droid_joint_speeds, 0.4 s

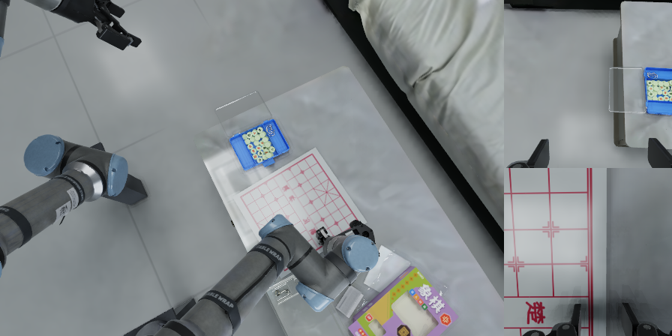R joints -76 -116 -107 -47 90 11, 589 -295 19, 1 0 -100, 5 -100 0, 40. L joints -43 -53 -110 -86 70 41, 370 371 423, 48 1 -88, 3 -100 1, 88. Camera 393 -162 984, 11 21 -97, 88 -47 0

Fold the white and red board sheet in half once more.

[0.00, -0.01, -0.01, 0.03, 0.00, 0.00, 0.54, 0.00, 0.00, 0.00, 0.00, 0.00, 0.00, 0.00]
